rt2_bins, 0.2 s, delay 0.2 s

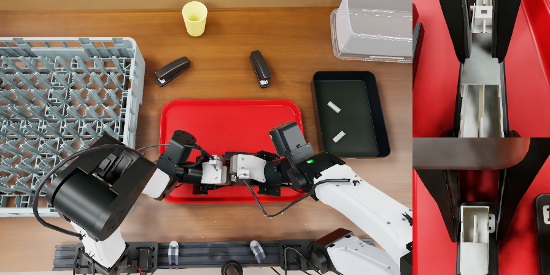R 187 -73 57, 3 56 -83, 100 -8 -2, 11. L 191 -32 17, -8 -88 -47, -100 9 0, 29. Camera 64 30 785, 31 0 -95, -2 -100 0

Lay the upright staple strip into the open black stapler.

0 128 128 128 128 128 128 194 128 128 128 128 128 128 255
